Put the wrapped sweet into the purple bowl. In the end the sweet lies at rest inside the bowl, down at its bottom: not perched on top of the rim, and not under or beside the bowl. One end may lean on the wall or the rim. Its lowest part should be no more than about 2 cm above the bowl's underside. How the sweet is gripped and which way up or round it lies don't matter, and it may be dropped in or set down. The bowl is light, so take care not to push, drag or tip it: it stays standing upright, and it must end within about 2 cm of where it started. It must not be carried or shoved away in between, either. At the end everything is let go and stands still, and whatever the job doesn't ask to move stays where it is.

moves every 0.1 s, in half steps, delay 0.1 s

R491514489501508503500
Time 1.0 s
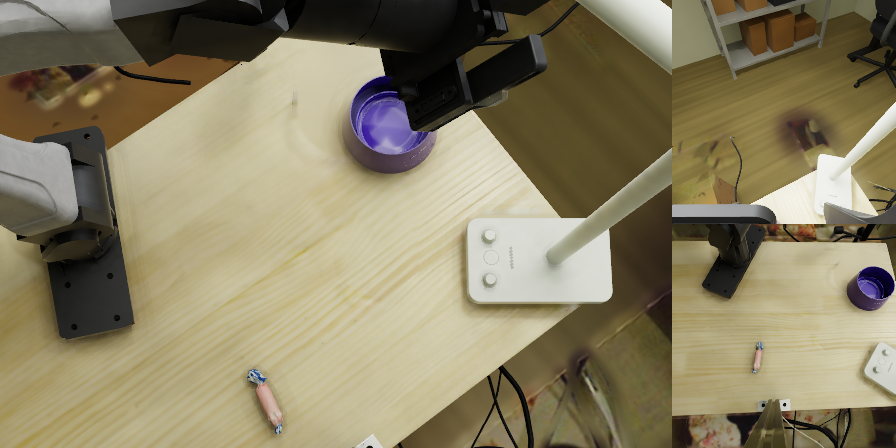C577 R525647313580558515519499402072

R481526478502516504500
R459558450505536511500
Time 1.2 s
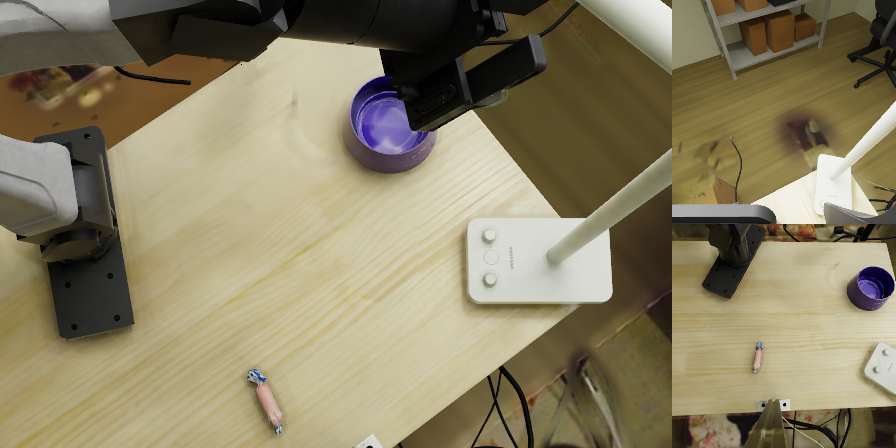C577 R525647313580558515518500402072

R438596424507554519500
R422624397509570526488
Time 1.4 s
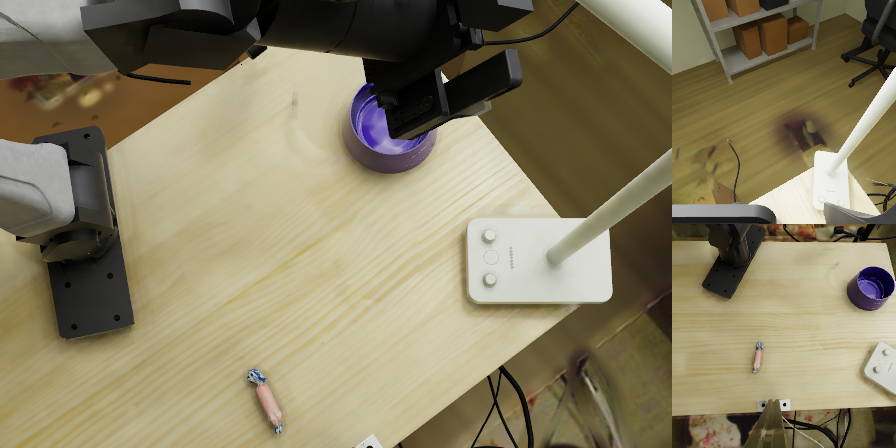C577 R521649310581558510511501401072

R414630384510580528488
R406628378511586527489
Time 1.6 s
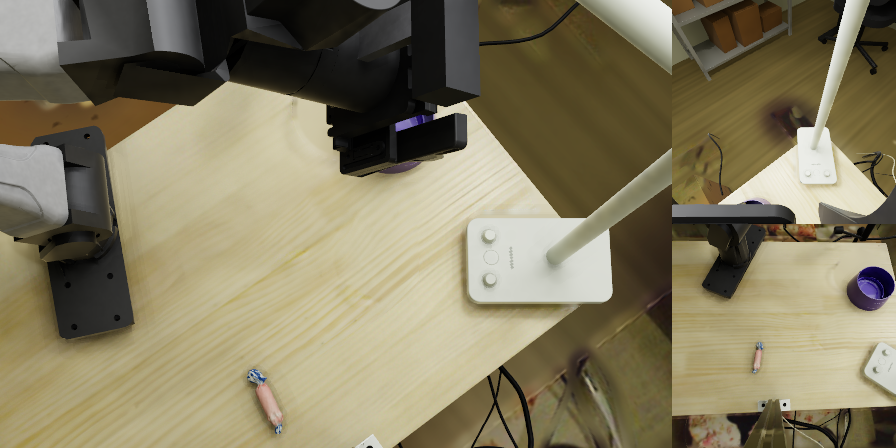C577 R515657303578562497494503400060

R400628379511586527495
R397628382511586527487
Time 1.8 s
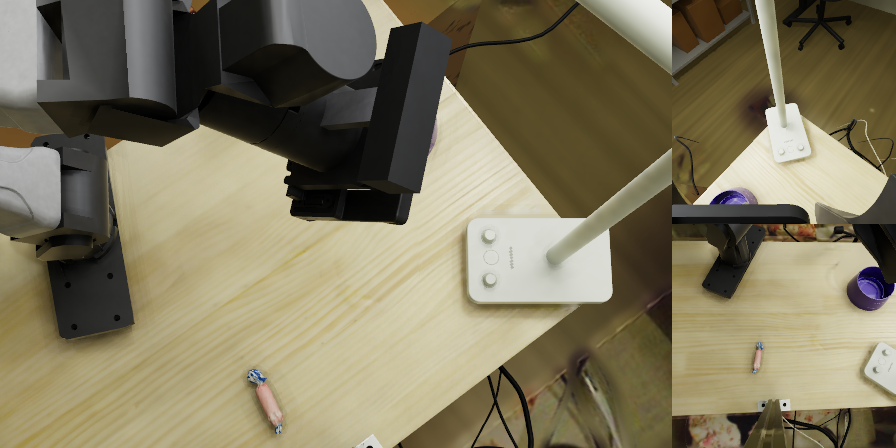C577 R508666293573567482472505404052

R395628383511586527500
R394632389513584528492
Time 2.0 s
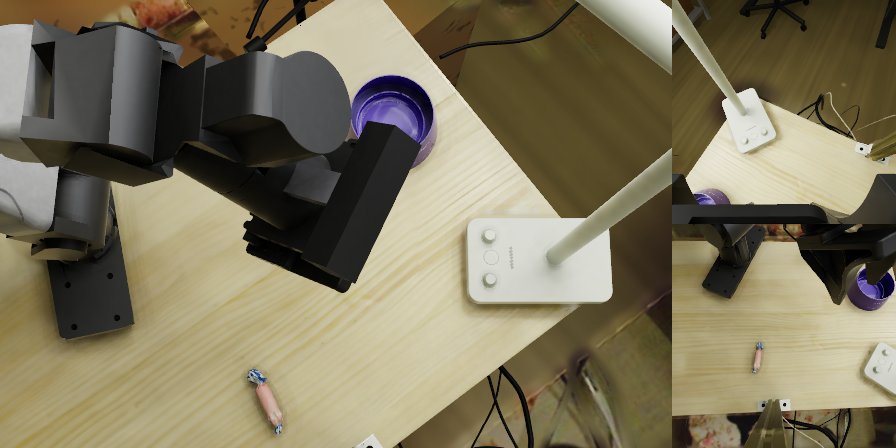C577 R501674283563571469451506413044

R393634394513582528500
R407626413512572525500
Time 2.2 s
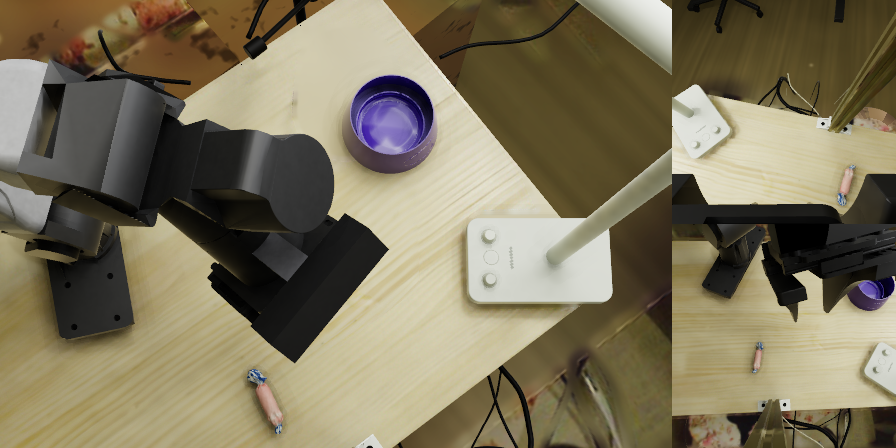C577 R493683273550575457431504427041

R421616432511562522500
R440596460510544521500
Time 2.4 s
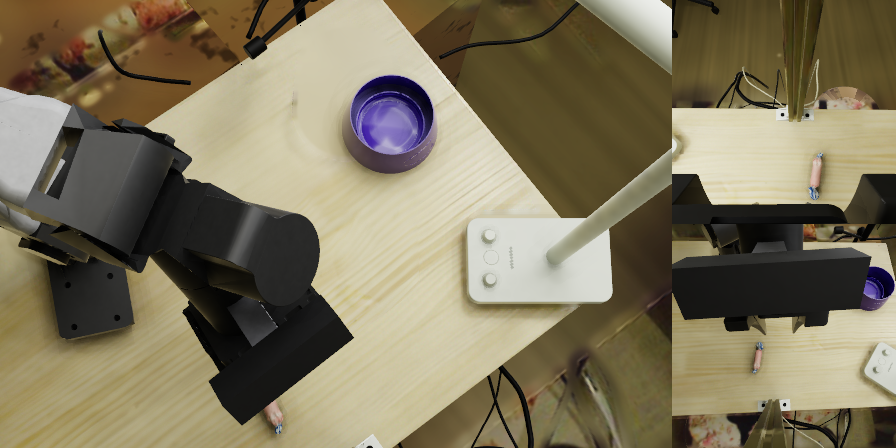C577 R488691265538578450418503442040

R450578481509530518500
R466552496505518513500
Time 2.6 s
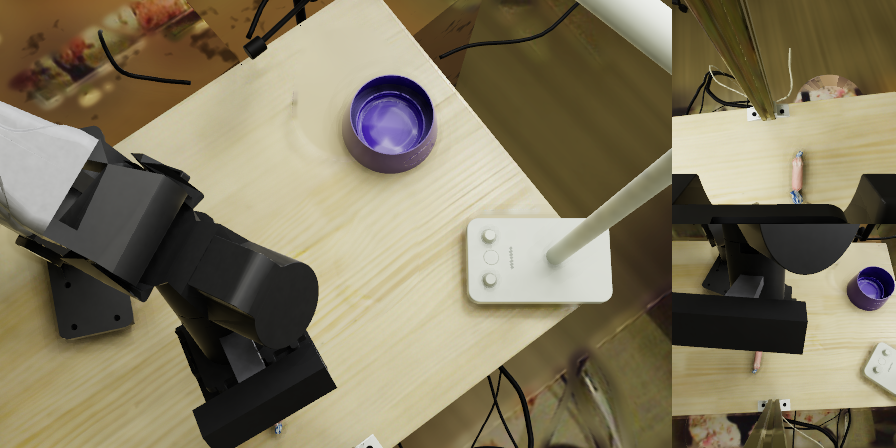C577 R485696262530580448412501452040

R473540501505512511500
R475534505505508511500
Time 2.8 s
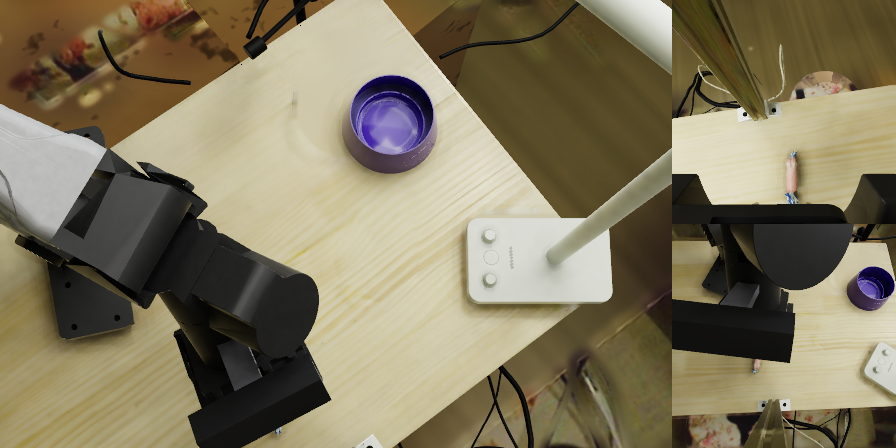C577 R484698261527580447411501455040

R475534505505506511500
R474536506507506512500
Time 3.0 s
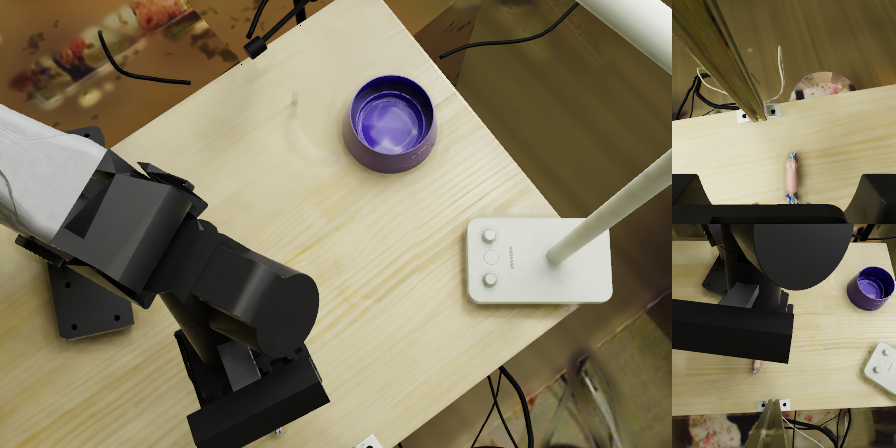C577 R484698261527580447411501455040

R474536506507506512500
R479528505505504511500
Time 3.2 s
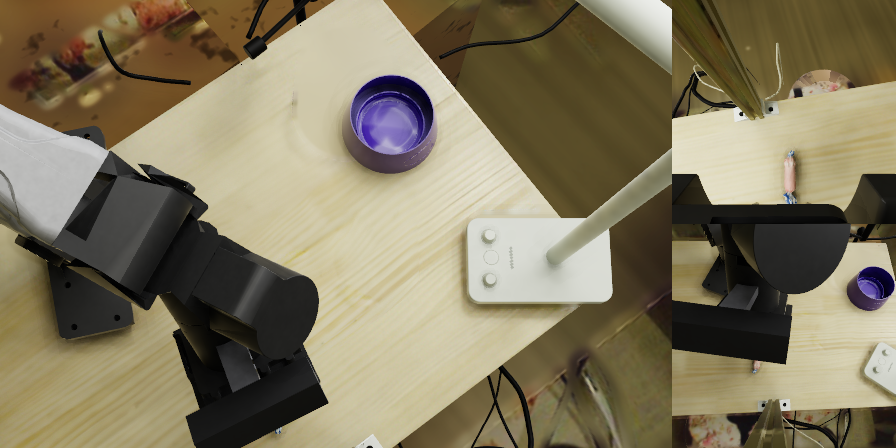C577 R483700261525581447410500456040

R489514502501502506500
R494506501
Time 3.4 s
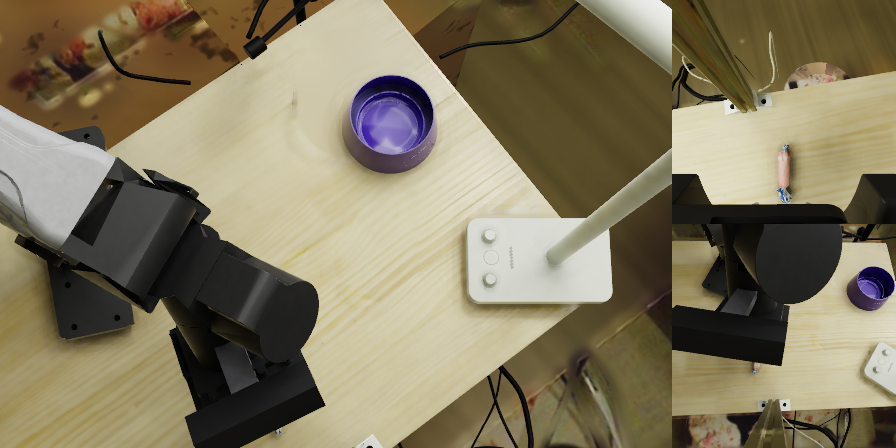C577 R482702261523582448410498457040

R497502501
hold
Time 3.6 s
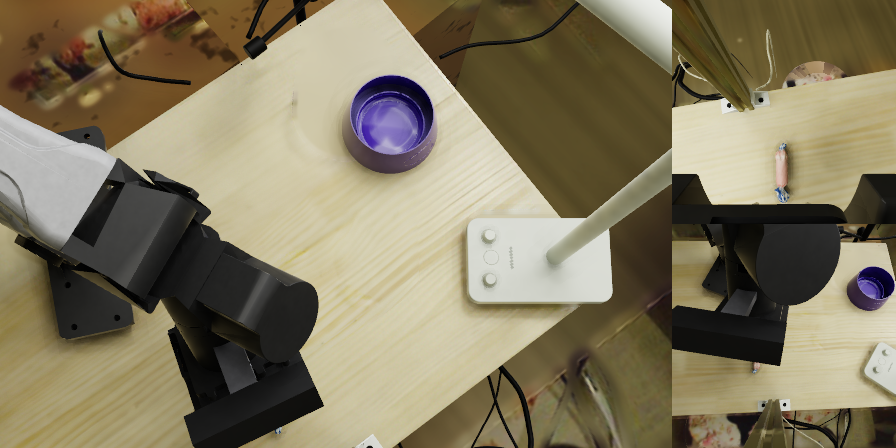C577 R481702261522582448410497458040

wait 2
R506518492502498501500
R511532483503496502500
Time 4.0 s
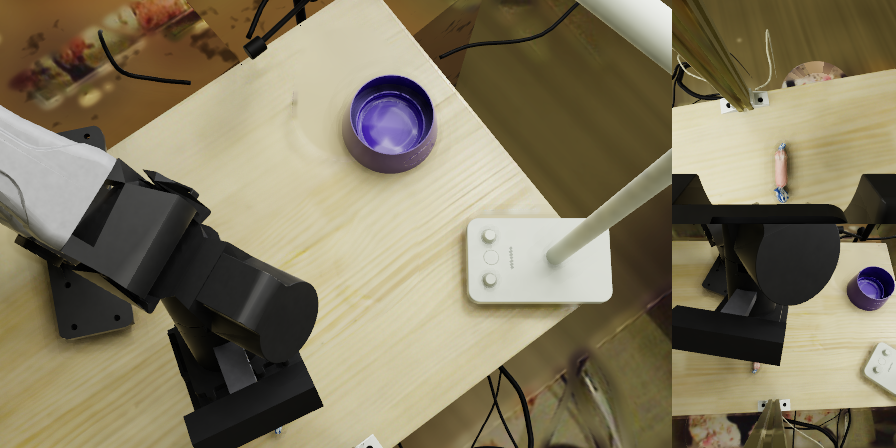C577 R481702261522582448409497458040

R505532489504496505500
R503532495504492505500
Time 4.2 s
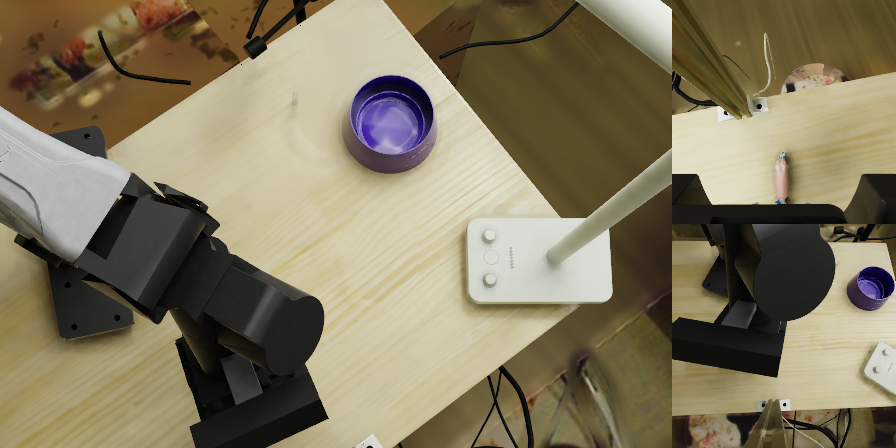C577 R482705259521582447409497459040

R509528494503490499500
R510528492503490499500
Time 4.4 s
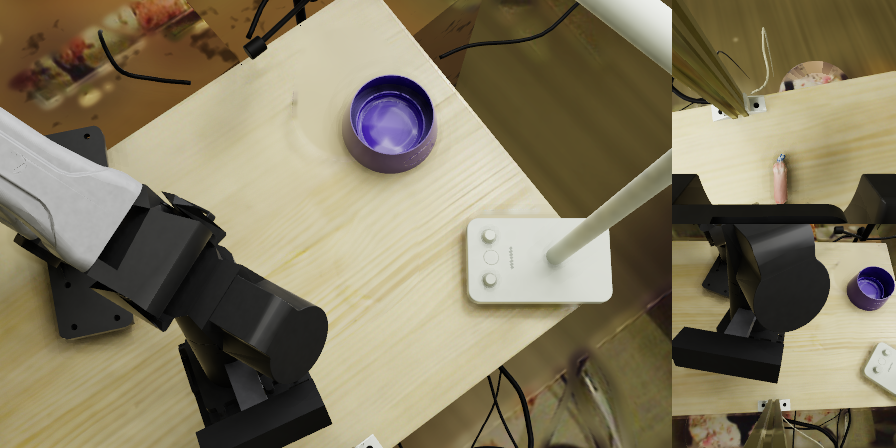C577 R483707258521582447409497459040

R504522498503490502500
R504518501503492502500
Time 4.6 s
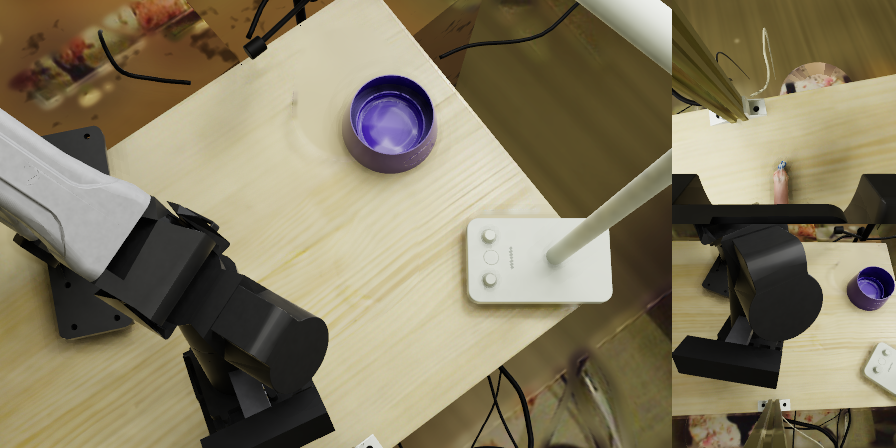C577 R483709257521582447409497458040

R506516499504492501500
R507518497504494501500
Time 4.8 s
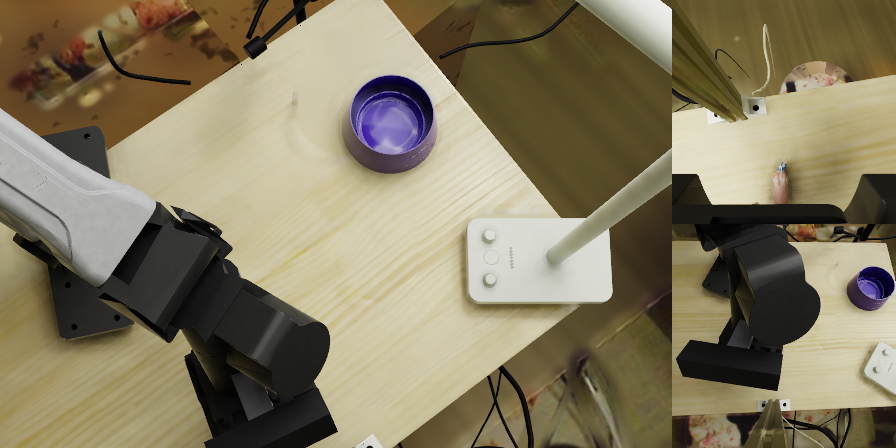C577 R483711257521583448410496457040

R506516499504494501500
R505512503503494499495
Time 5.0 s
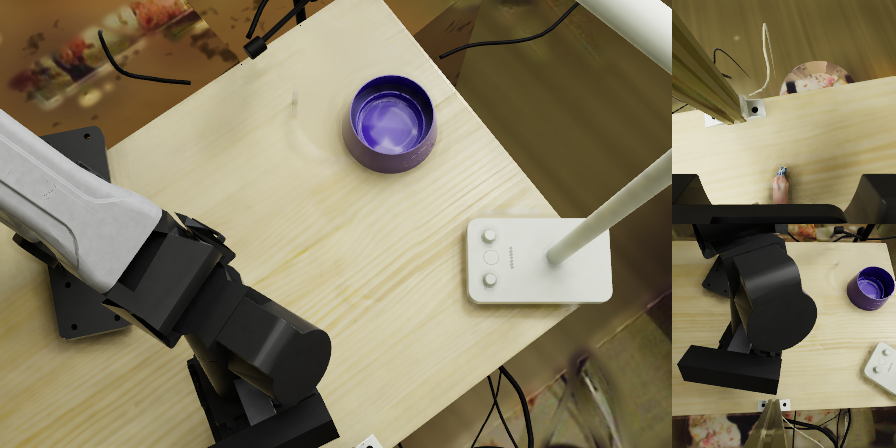C577 R483712256521583448410496457040

R504510505503494499495
R505504503501494498489
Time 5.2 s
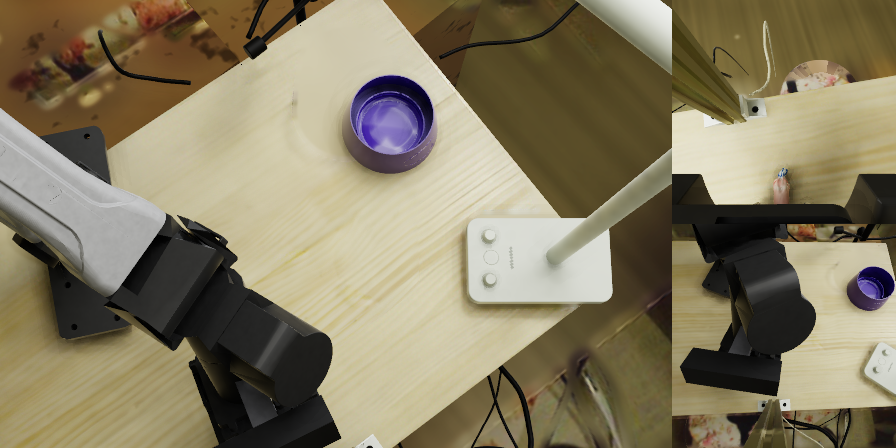C577 R484713256522583448410497457035

R503500502501494498494
R503500502501496498469
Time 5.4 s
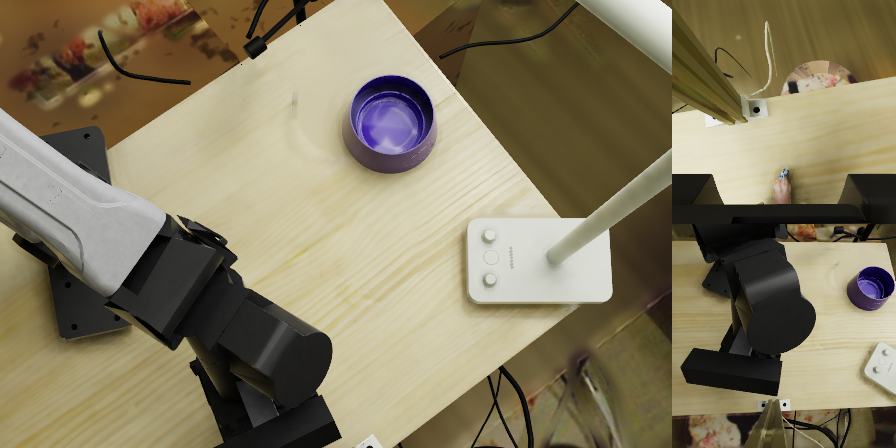C577 R484713256522583448410497457031

R502500501500496500478
R502500501500496500489
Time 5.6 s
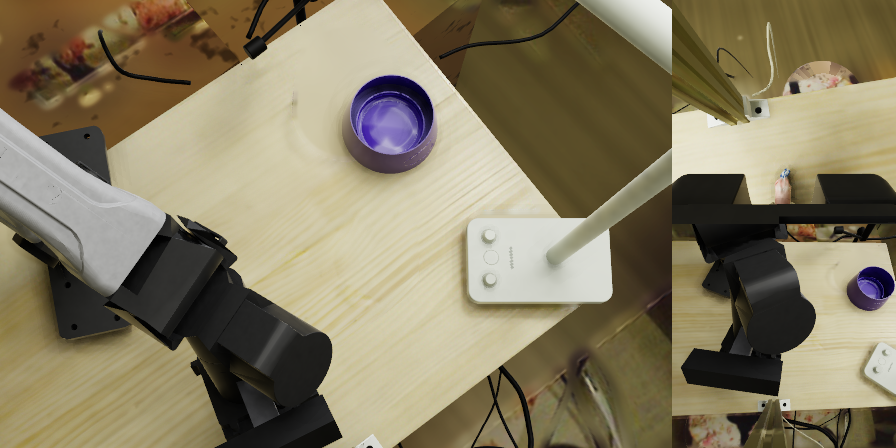C577 R484713256523583449410498456011

R502500501500496500489
R502500501500496500489
R502500501
R499500502
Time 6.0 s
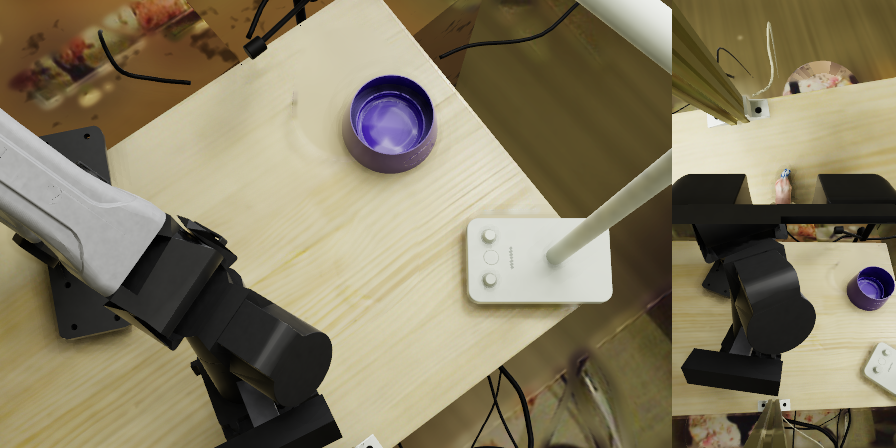C577 R484713256523583449410498456011

hold
hold
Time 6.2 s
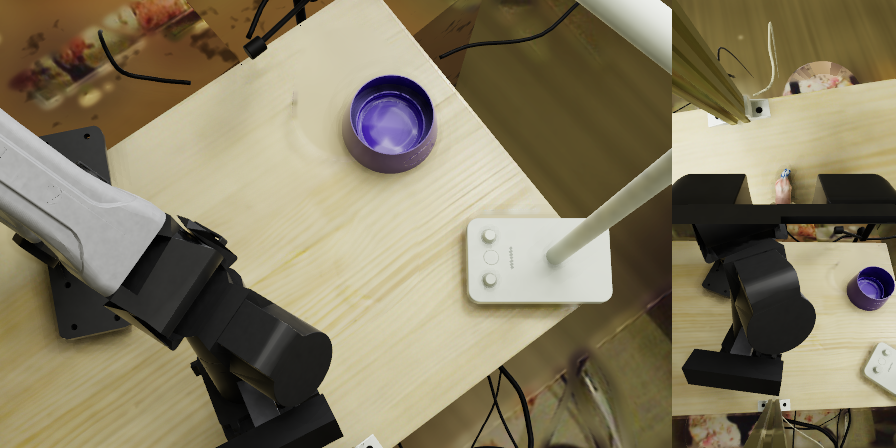C577 R484713256523583449411497455011

R495486511
R491470520503496499490
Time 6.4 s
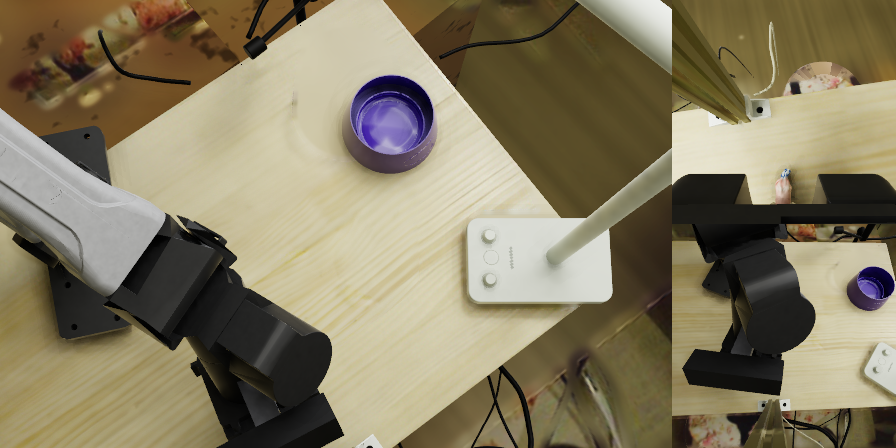C577 R484713256523583449411497455011

R499444552504492501490
R518420577504490498490
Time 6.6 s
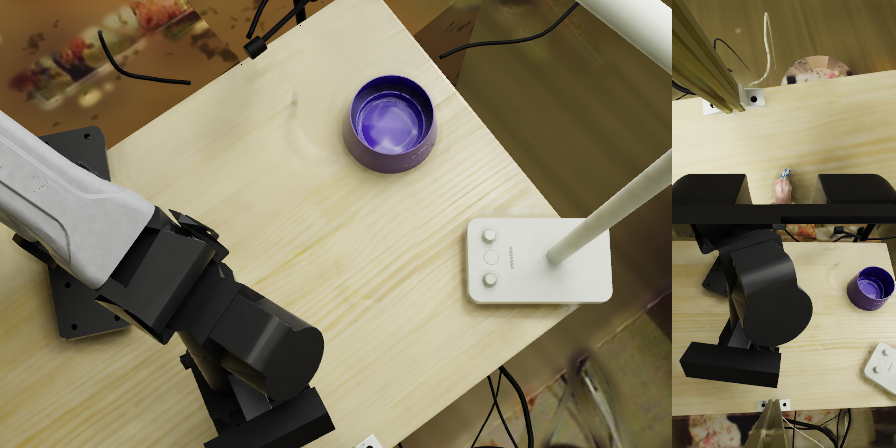C577 R480712259520585451411495454011

R555402597501490491490
R582394604497494483490
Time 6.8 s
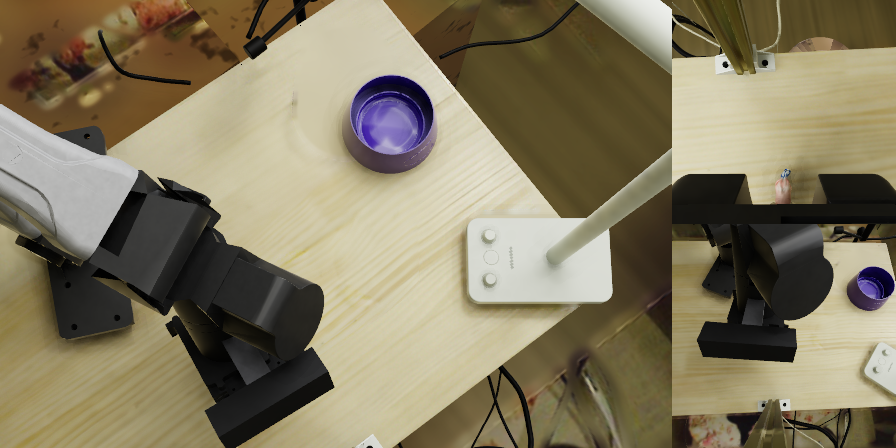C577 R479708268518588457416491447011

R594408614498500484490
R596424623502504487490
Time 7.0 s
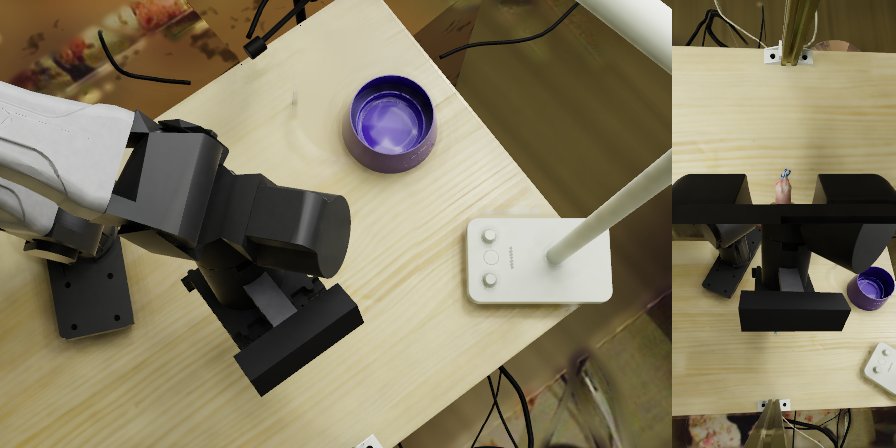C577 R484700278522588459420492440011

R600444628503508488490
R604452631506508487490
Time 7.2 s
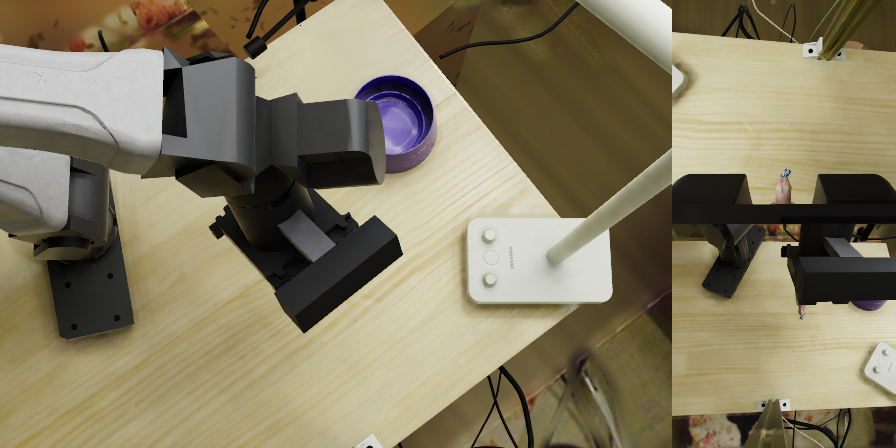C577 R490696289522589460423491437011

R607468635508506488490
R607480638510504490490
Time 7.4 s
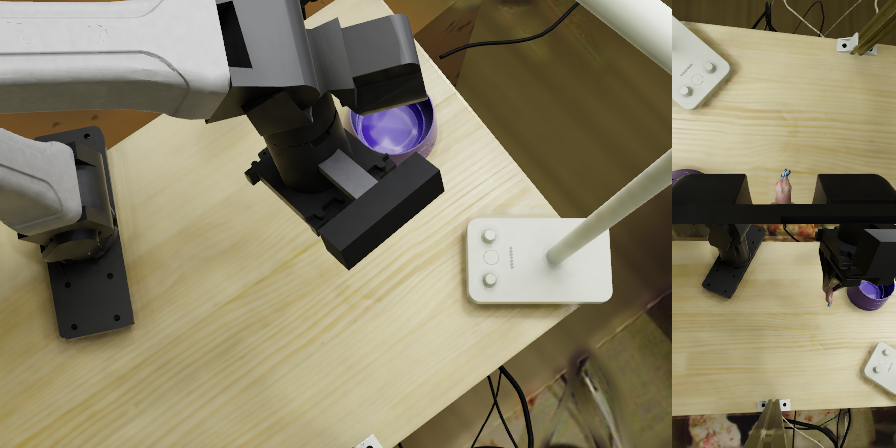C577 R497693300523589462424491435011

R590504621507502493490
R573522603508500496490
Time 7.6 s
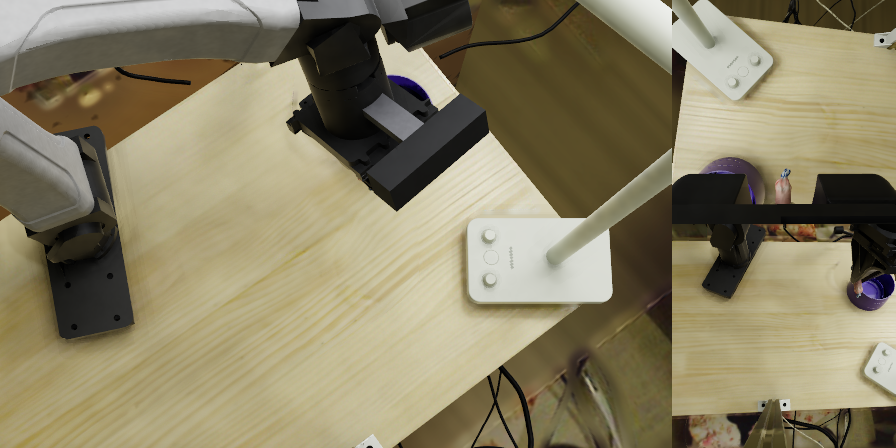C577 R505693310524590463425493434011

R544528566508500496490
R529524543507500493490
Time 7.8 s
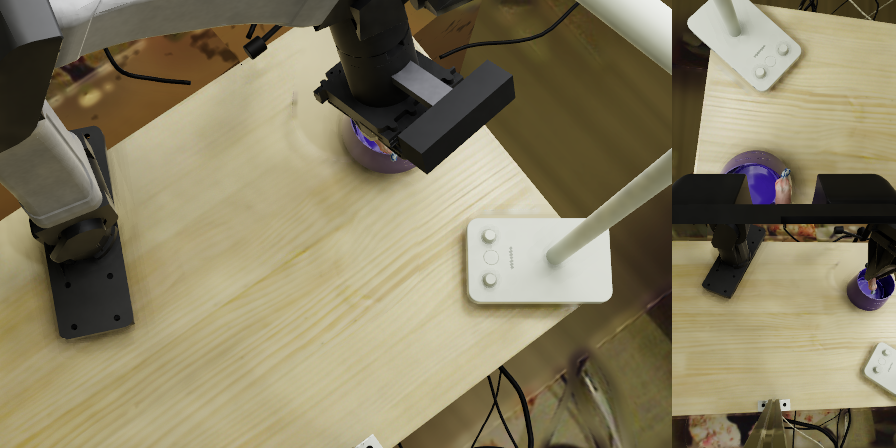C577 R509697316523590464426492433011

R515506527506502494490
R507504519
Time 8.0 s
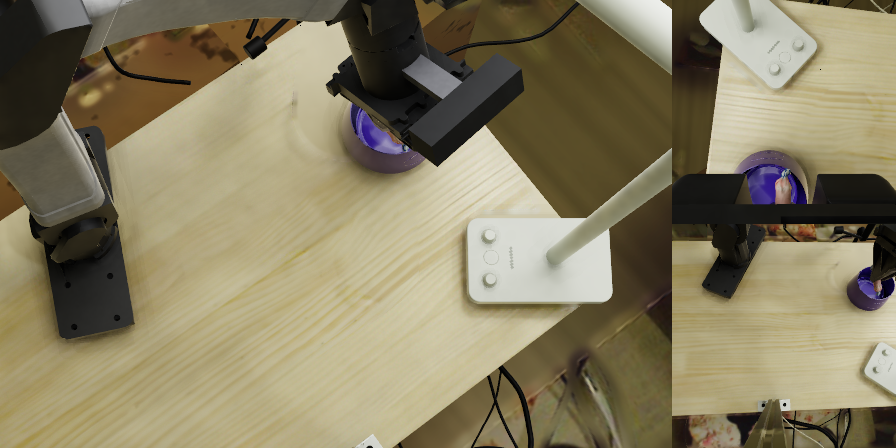C577 R512698319525590466426495433011

R502504516
R502504516
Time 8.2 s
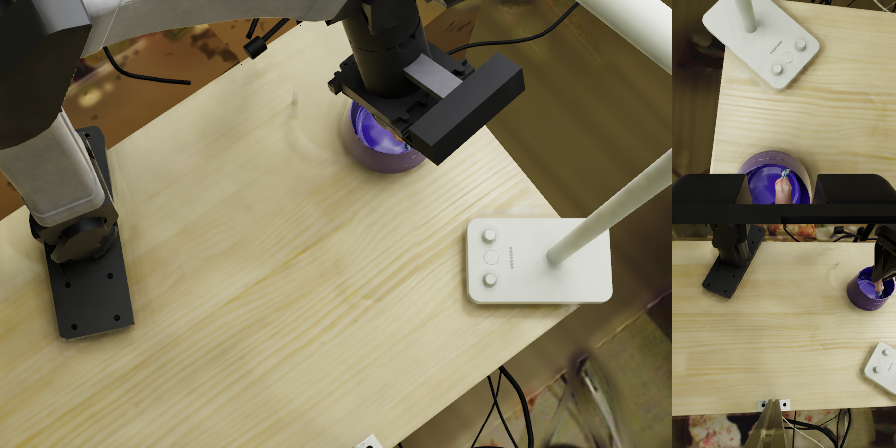C577 R512698319526590466426496433011

R502504516
R502504516
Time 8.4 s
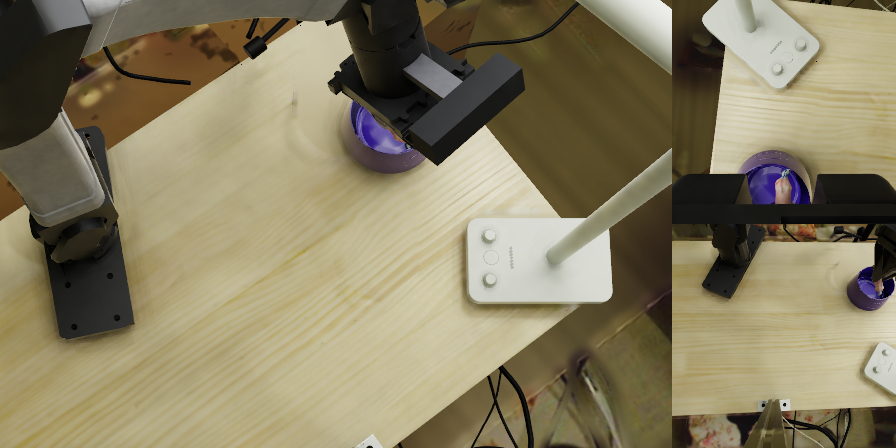C577 R512698319525591466425496433011

R503502514
R505498511
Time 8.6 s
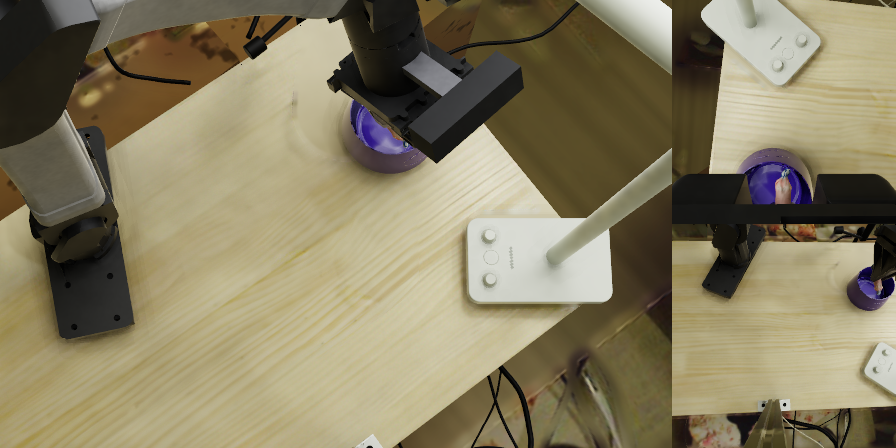C577 R511699320525591466425495433011

R506494506
R507494504
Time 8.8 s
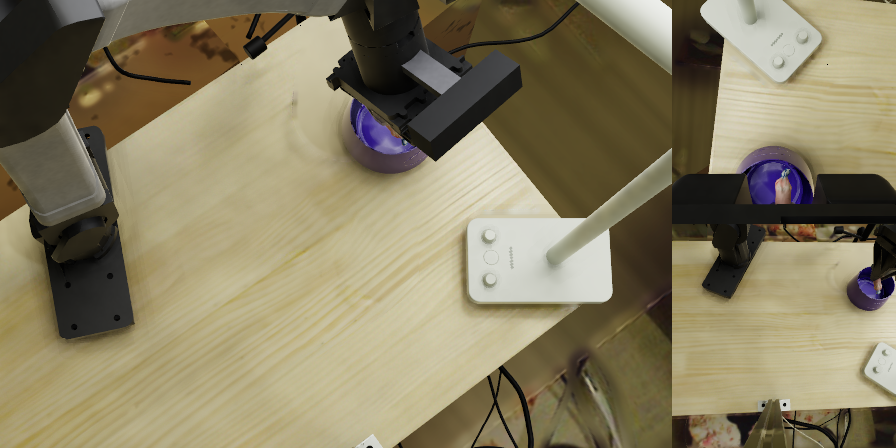C577 R511700320524591466425495434011

R507494504
R505494503
